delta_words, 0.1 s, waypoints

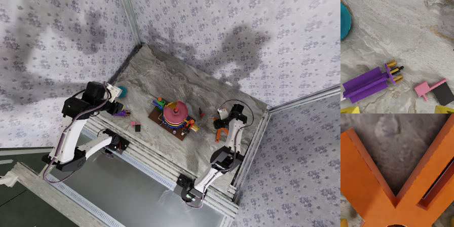R 366 928 134, -1 100 1, 98 0 22, 67. L -297 689 214, 19 92 34, 88 -1 -47, 48. Camera 942, 0 97 23, 100 0 0

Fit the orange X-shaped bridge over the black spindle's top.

R left 1 down 1 near 1 tipaway 0 close 42 L up 1 tipaway 1 close 1
